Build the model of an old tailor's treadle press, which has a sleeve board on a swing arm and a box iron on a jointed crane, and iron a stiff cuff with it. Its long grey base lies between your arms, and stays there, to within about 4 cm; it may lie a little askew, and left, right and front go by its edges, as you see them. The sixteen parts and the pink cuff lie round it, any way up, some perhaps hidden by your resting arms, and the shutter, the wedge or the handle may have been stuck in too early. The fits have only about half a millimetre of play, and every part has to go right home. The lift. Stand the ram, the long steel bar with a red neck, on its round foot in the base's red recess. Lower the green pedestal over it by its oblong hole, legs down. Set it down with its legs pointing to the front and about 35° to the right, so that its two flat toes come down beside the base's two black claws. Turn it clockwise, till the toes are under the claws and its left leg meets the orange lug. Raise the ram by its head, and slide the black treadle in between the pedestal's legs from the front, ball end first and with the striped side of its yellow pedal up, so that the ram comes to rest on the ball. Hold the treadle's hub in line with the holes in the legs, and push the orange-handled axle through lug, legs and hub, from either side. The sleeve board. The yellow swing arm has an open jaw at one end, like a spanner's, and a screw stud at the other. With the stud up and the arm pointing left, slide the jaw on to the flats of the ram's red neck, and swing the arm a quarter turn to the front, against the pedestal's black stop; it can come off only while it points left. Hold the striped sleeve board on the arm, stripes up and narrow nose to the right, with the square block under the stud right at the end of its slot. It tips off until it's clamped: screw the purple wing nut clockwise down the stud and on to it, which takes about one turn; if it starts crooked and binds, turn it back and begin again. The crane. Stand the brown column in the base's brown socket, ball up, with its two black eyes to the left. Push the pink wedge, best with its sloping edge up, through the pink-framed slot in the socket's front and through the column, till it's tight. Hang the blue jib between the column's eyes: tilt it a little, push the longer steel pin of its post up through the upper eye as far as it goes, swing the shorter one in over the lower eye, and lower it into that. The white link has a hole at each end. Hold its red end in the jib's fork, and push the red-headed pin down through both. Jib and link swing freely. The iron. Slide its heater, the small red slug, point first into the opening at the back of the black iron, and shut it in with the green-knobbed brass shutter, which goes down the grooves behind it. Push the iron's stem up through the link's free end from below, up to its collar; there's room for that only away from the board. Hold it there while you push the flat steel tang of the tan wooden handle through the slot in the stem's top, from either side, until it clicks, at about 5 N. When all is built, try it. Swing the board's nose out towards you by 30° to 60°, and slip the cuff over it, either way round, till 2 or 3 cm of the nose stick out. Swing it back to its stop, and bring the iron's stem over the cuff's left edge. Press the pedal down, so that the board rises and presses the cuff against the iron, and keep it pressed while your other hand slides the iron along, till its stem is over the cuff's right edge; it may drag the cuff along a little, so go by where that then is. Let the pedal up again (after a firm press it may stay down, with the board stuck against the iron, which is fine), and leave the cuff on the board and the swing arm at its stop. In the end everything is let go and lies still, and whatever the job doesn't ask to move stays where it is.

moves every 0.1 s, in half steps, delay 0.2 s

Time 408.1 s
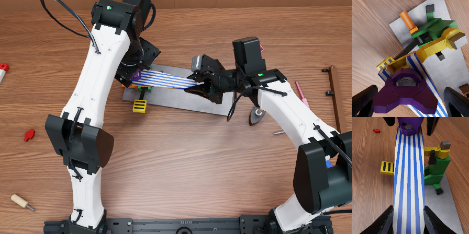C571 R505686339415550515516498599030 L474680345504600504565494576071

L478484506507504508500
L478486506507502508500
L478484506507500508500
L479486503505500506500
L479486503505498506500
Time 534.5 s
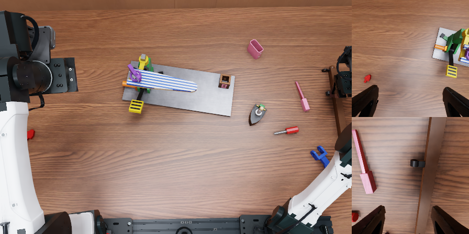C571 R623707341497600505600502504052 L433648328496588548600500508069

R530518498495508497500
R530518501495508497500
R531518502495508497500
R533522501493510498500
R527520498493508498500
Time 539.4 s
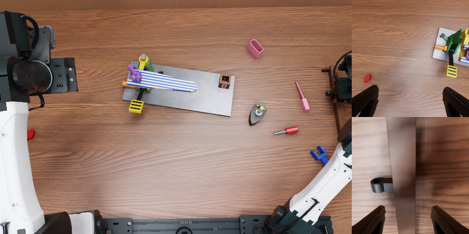C571 R631723342500600501600500496052 L433648328496588548600500508069

R495510494
R496506495
R497504497
R497504497
R497504497
R497504497
R497504497
R497504497
hold
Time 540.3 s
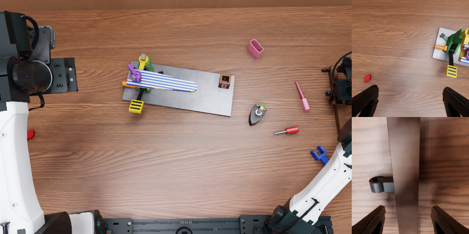C571 R630724341499600499600501496052 L433648328496588548600500508069

hold
R500500500500500500460
R500498500500500500460
R500498500502500499471
R501498502502500499481
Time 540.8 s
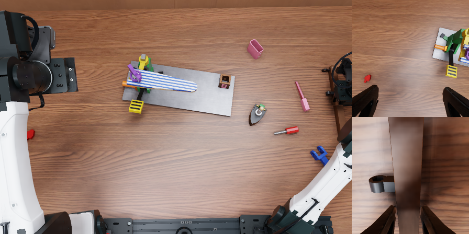C571 R630725341498600499600502497020 L433648328496588548600500508069

R500498500500500500481
R500498500500500500481
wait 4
R500478500 L509500511500504500500
R500458500 L518498524499508498500
R495438507 L536500541498518494500
R492422518508500493490 L546502550496524490500
R483418541521496482490 L562506552497532487500
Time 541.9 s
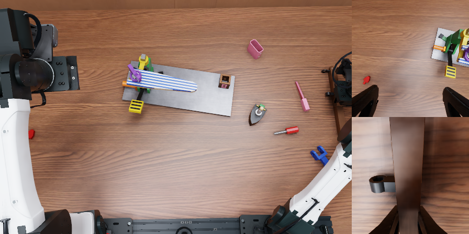C571 R628723339496600495600504497020 L435648331498588547600500505069

R471412549529494472490 L573506553498538483500
R464412544527494473490 L564504540500534484500
R455412542527494473490 L568506539500534484500
R453424544527496473490 L575506540500536484500
R458432537524498476490 L573508537501534486500
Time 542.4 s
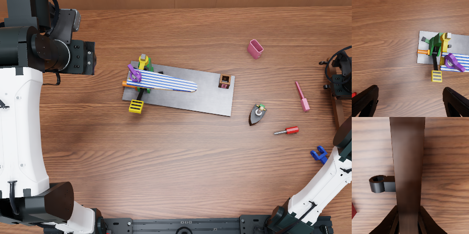C571 R624716345507600507600493502020 L445651341513589544599492488069

R451428541528498478490 L576516535500534484500
R449422542533500477490 L578516535500536484500
R452422537531500478490 L574512536501534483500
R449420536533500479490 L577518533501534483500
R448420538535500480490 L580522531500534482500
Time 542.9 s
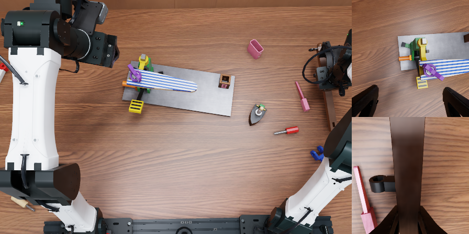C571 R614710353520595522598479505020 L459655348528588537594484469069

R450424534534502481490 L579518529503534482500
R444422530535502485490 L582522529503534482500
R443418529538502485490 L585524527503534479500
R446418526536502487490 L582524524501534480500
R443416526538502488490 L584530517501534480500
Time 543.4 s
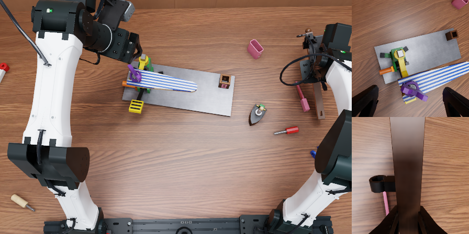C571 R603704360528587540594468504020 L473662354542586529585475453069

R442418524540502491490 L584532517503534479500
R443420520539502493490 L583532513501532480500
R438418517540502494490 L585544506497534479500
R437416516543504494490 L585550506497534479500
R441418512540504497490 L576544502497532479500
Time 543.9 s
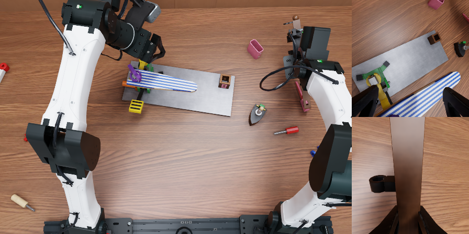C571 R591697365531575558592461501020 L488669357555581520572467439069

R437418507543504500490 L572544498496530480500
R434416507547502502490 L570546498496528480500
R444422503540504503490 L558536497498524483500
R441422499539502505490 L549530492498520486500
R436418497545502509490 L542528493498516489500
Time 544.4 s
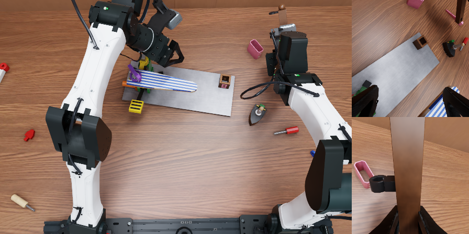C571 R577690369530559575592460495020 L500678359564576510558460429069

R445424495539502508490 L533526492496512490500
R440426489540502513490 L530532492495512491500
R437422486544502514490 L527532492493512492500
R450430485536502514490 L523528493493510492500
R446430481539500517490 L517522493496510493500
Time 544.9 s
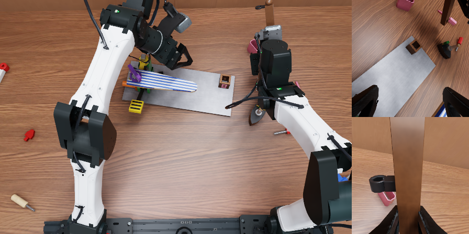C571 R565683369526541587593466489020 L505680358568573507553459426069

R442426479544500520490 L513512494496508493500
R430428471548498524490 L513510494498506494500
R427432465545496527490 L512510495498506494500
R457444472533500522490 L510512494496506495500
R463450473531500523490 L510512494496506495500
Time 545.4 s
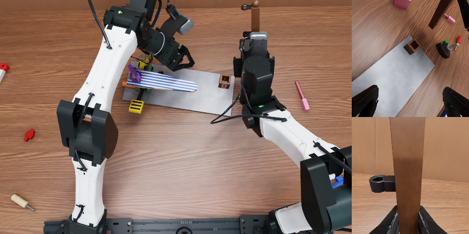C571 R550677366518520596597478487020 L506681358568573506551458425069

R465450475534500526490 L510512494496506495500
R463458476530498525490 L510512494496506495500
R469482480520498520490 L510512494496506495500
R477498486514500517490 L510512494496506495500
R478506487509500513490 L510512494496506495500
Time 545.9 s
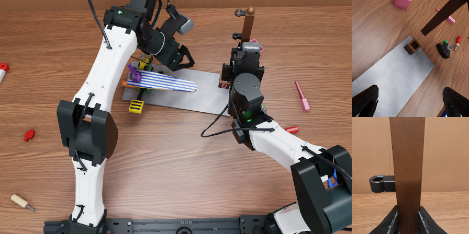C571 R543671362514504599599492486020 L506681358568573506551458425069

R482502492505500512490 L509510495496504495500
R486496493506500510490 L506506495
R489494496506500510490 L505502496
R489500496505500509490
R488502495505500509490
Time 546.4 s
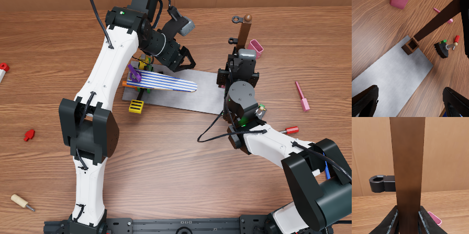C571 R541674361514503599599495486020 L507683358570572504549456425069

R488500495505500509490
R489494496505500509490
R490488495505500509490
R492484497507500508490
R492482497507500508490
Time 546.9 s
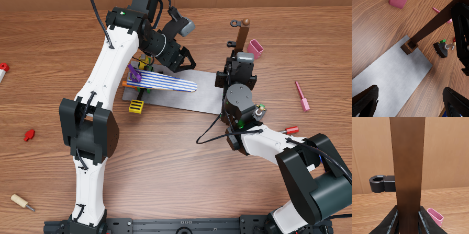C571 R541678361515503599599496485020 L508683357570571503549455425069

R490482498507500508490
R490484498505500506490
R490484498505498506490
R490482498505498506490
R490482498505498506490
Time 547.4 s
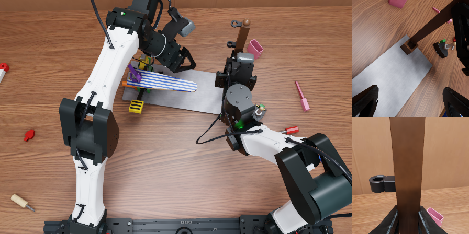C571 R541678360515503599599496485020 L508683357570571503549455425069

R490482498505498506490
R490482498505498506490
R490482498505498506490
R490482498505498506490
R493482498505500506490
R497484500505500506490
R500484500504502505490
R503484500
R503484500
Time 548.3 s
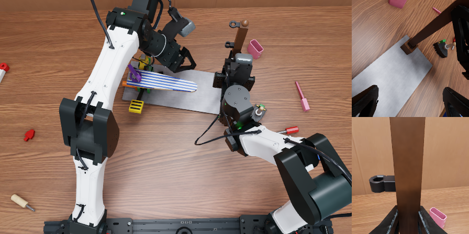C571 R539677360514503599599499486020 L508683357570571503549455425069

R501484502
R501484502
R501484502
R501484502
R501484502
R501484502
R501484502
R500484500
R498486501
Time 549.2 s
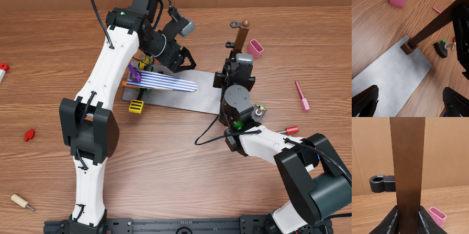C571 R540677360515503599599499485020 L508683357570571503549455425069

R498490501
R497492503
R496498501
R494504500
R493508498
R493514498
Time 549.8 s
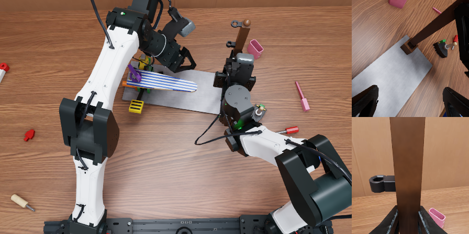C571 R540676360515502599599500485020 L508683357570571503549455425069

R494520500
R497524500
R497526500493500498490
R497526500493500498490
R497526500493500498490
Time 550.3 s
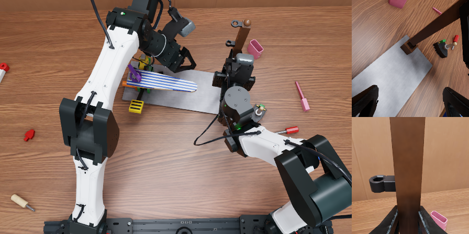C571 R539675359515499599599501485020 L508683357570571503549455425069

R497522500
R498522501
R498522501
R498520501
R498520501
R498520501
R498520501
R498520501
R498520501
R498520501
R498520501
R498520501
R497516500
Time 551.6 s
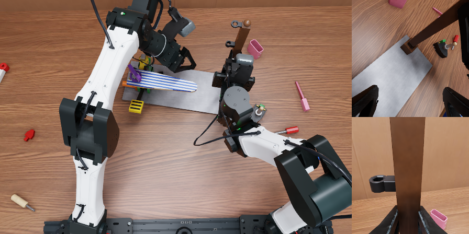C571 R539676359515501599599501485020 L508683357570571503549455425069

R499510498
R499506498
R499504498
R499504498
R499504498
R499504498
R499504498
R499508498
R497510497
R499510498
R500506497
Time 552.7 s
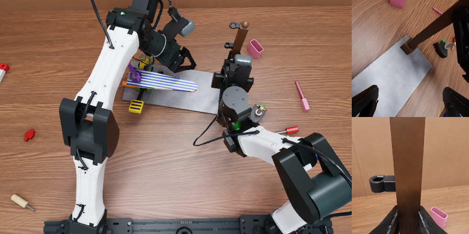C571 R539678360515502599599500485020 L508683357570571503549455425069

hold
hold
hold
hold
hold
hold
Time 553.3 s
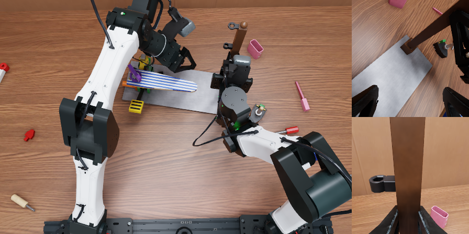C571 R538678359515502599599500485020 L508683357570571503549455425069

hold
hold
hold
R500504500
R500506500
R500512500
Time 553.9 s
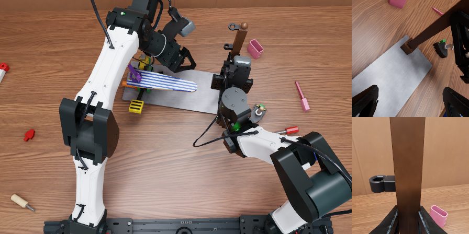C571 R539679359515502599599500485020 L508683357570571503549455425069

R500516500
R500516500
R498520501
R497526500493498498490
R500500500500500500490
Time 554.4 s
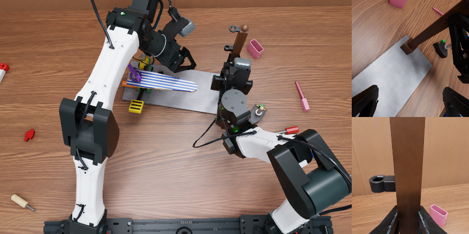C571 R539680359516501599599501484020 L508683357570571503549455425069

R500500500
hold
hold
hold
hold
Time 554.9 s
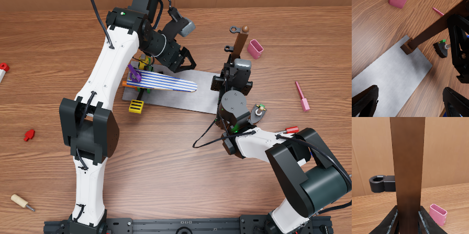C571 R539680359517501599599501483020 L508683357570571503549455425069

R498506501
R498512501
R498516501
R499518498496500498490
R499516498
R499516498
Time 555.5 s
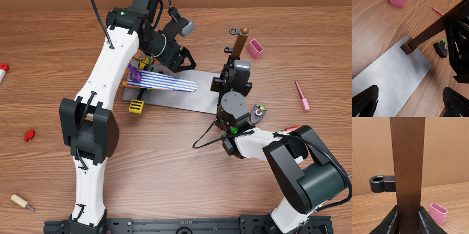C571 R539682359517501599599501483020 L508683357570571503549455425069

R499522498
R499524498
R499524498499498498490
R499524498
R499524498
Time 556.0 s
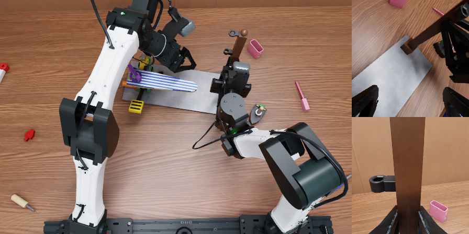C571 R539685359517500599599502483020 L508683357570571503549455425069

R499524498496498495490
R498524501495498497490
R500524503493500495490
R500524503493500495490
R500524503495500497490
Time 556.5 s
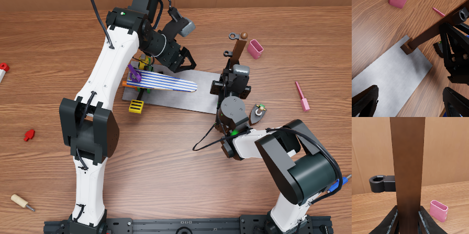C571 R539685358517499599599502483020 L508683357570571503549455425069

R500522503495500497490
R500524503493498495490
R500524503492498497490
R500524503492498497490
R498522501492498497490
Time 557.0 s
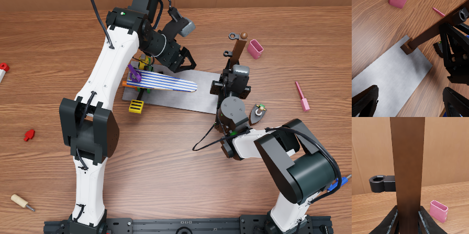C571 R539685358517498599599502483020 L508683357570571503549455425069

R498522501492498497490
R498522501492498497490
R500522503492498497490
R500522503492498497490
R498522501495498497490
R496528501495498497490
R497534503492498497490
R498538494485498498490
R497542487479498497490
R499544487482498497490
R500540484486498496490
R498536486489498496490
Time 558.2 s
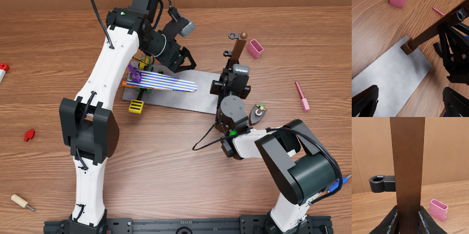C571 R539686358517501599599502483020 L508683357570571503549455425069

R498538486488498495490
R498536486488498495490
R498536486488498495490
R498536486488498495490
R498536486489498496490
R498536486488498495490
R498544486488498495490
R498548486488498495490
R498554486488498495490
R497554484483498493490
R495550483475500493490
R497548484476500494490
